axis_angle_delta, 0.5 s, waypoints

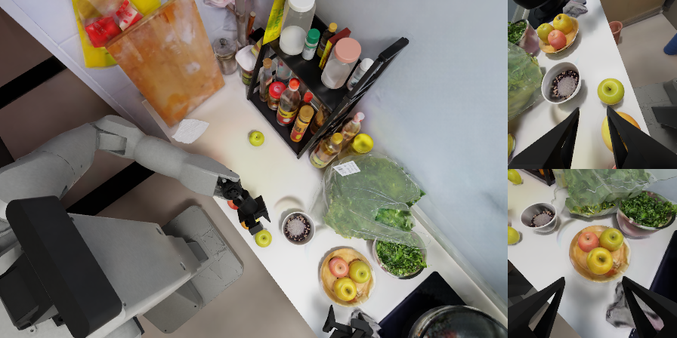R 424 -488 140, 57 43 -70, 61 -80 0, 89. L 394 -100 108, 8 -70 -71, -95 16 -27, 43. Camera 341 -112 1110, 14 18 -97, 79 -62 0

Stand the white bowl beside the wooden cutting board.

right position: 0.0 0.0 0.0; gripper: 9.0
left position: 3.4 -5.8 -0.7; rotation: 0.36 -0.12 -0.92 12.9; gripper: 4.4
